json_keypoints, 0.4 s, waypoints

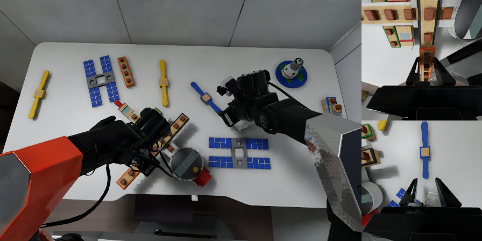R 438 -102 68, 37 34 -87, 69 -73 0, 42. L 251 138 81, 1 0 -100, -60 -80 0, 31. Camera 178 23 690, 32 2 -95, 8 -100 0
{"right": {"points": [394.0, -143.2, 171.3, 416.9, -79.7, 67.4, 459.2, -124.7, 67.6]}, "left": {"points": [249.9, 138.8, 201.2, 235.6, 118.1, 81.2, 266.3, 158.6, 81.3]}}

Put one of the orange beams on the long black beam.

{"right": {"points": [393.7, -143.0, 171.1, 416.8, -79.7, 67.3, 458.9, -124.4, 67.5]}, "left": {"points": [242.4, 141.8, 186.2, 239.7, 130.9, 66.3, 251.9, 146.7, 66.3]}}
